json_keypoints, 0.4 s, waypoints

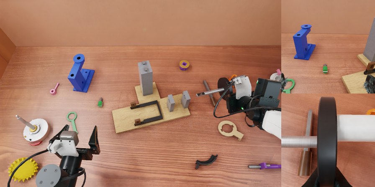R 427 -282 74, 67 18 -72, 27 -96 1, 13. L 242 249 175, 99 -1 -14, -1 -100 0, 92. Camera 54 8 754, 49 8 -87, 5 -100 -6
{"right": {"points": [346.6, -303.7, 160.4, 422.8, -266.4, 73.9, 431.6, -297.8, 74.3]}, "left": {"points": [123.4, 250.2, 191.8, 241.7, 193.0, 175.1, 242.7, 305.3, 175.5]}}

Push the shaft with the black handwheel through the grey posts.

{"right": {"points": [344.3, -295.1, 162.4, 423.4, -260.7, 78.4, 429.1, -279.9, 78.3]}, "left": {"points": [123.3, 250.2, 191.7, 241.7, 193.0, 175.1, 242.7, 305.4, 175.7]}}
